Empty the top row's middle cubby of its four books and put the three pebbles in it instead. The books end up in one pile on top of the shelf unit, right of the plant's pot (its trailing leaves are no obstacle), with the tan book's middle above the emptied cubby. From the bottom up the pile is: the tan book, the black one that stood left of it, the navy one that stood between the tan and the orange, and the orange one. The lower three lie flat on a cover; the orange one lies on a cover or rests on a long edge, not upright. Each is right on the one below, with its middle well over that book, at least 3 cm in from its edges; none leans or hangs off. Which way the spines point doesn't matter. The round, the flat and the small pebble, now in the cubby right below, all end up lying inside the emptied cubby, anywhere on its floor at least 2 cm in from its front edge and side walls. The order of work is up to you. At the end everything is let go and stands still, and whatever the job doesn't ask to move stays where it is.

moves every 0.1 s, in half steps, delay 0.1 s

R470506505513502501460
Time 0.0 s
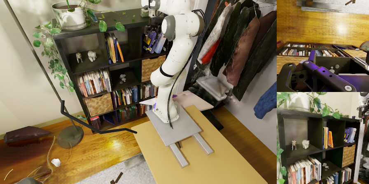C544 R529642549494598480411486456087e557574446

R441512510525504502460
R432514506530504503460
R417516495536508504471
R413512490541508507486
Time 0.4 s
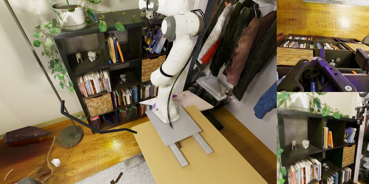C544 R522644553494599490411490455052e557574444

R427508486539508507500
R426508484539508507500
R425510487541510507500
R436508490538510503500
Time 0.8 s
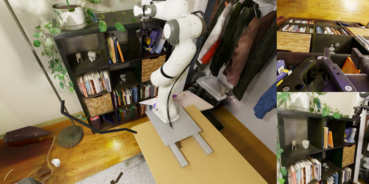C544 R507647554489599511410495456043e559575437

R432512491540510503500
R429512494542510503500
R437508496538508503500
R433508495540508503500
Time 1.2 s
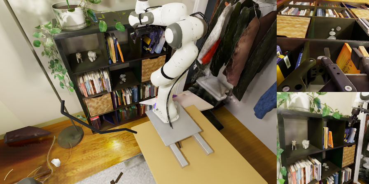C544 R496649555488596527409501458043e559576432

R432508498542508504500
R440504498538508505500
R438506498540510505500
R439506504542510504500
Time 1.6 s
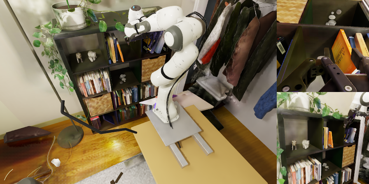C544 R482653556486588546408506461043e556576429

R448504506538510503500
R443510511536510504500
R437514519536510504500
R430516527536510504500
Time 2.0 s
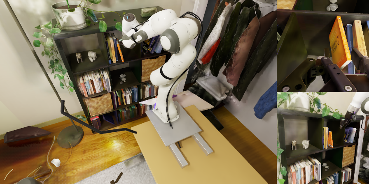C544 R472654556487577562407511466043e549577427

R431526537528506504500
R441530545517504504500
R450524551509504504500
R457514551505502505500
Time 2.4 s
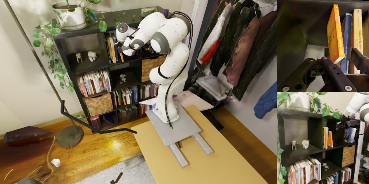C544 R463659560488569571406515470043e538577429

R460508546505502505500
R466504537503502505500
R474504531
R482504527
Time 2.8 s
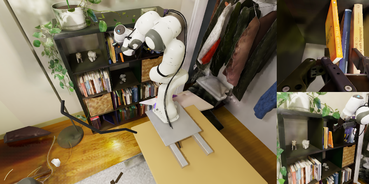C544 R459662564488568572406515470043e533577435

R488504526
R489504525
R489506525
R489504523
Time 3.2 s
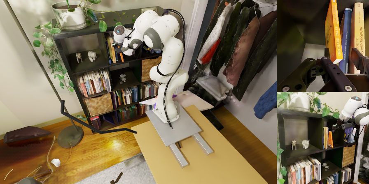C544 R459664567488568572406515471043e531577438

R490500519
R489496515
R490492511
R490492509
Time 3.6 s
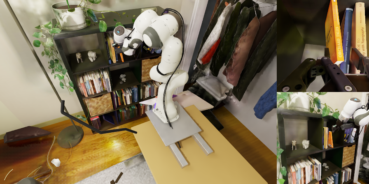C544 R458665568488568572406515471043e531577440

R492492508
R494492508
R494492508
R494492508
R494492508
R494492508
R494492508
R494492508
R496496507
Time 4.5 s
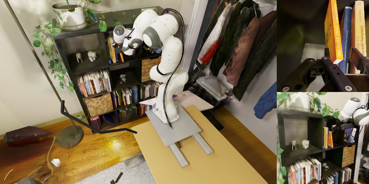C544 R457664568488568573405514471043e531577441

R497498505
hold
hold
hold
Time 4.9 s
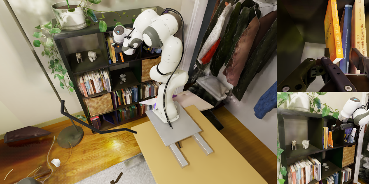C544 R457664569488567573405514471043e530577442

hold
R494516520
R489532540
R486542555
R484546561
R483540557
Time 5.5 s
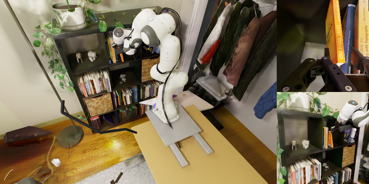C544 R456669574489566574405516472043e528577449

R483534551
R489524540
R492518529
R495514514
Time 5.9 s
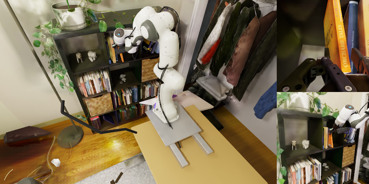C544 R455673582486568572405512471043e529578460

R497514503503500493500
R507512503501500498500
R516508507500500502500
R527508510497500507483
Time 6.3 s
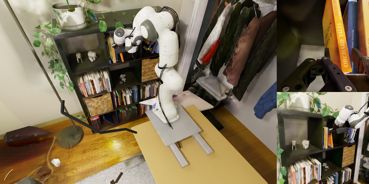C544 R454673582484568572405510470043e529578461

R538508512496502511483
R545512508495502514483
R546514504493502514500
R533516499494500510500
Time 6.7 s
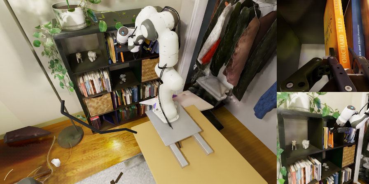C544 R459672586480567572405503470026e530578462

R519516492495500505500
R507516488
R505516486
R508504480
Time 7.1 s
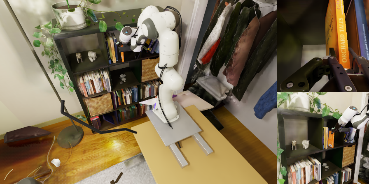C544 R460672586478567571405499470025e532578462

R511502475
R512494464
R510500465
R512492456495502495500
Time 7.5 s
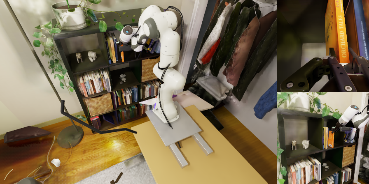C544 R461669584476566571405498470025e534577461

R515482451496500493500
R501460442496498491519
R489440435498496490519
R466420434499494488518
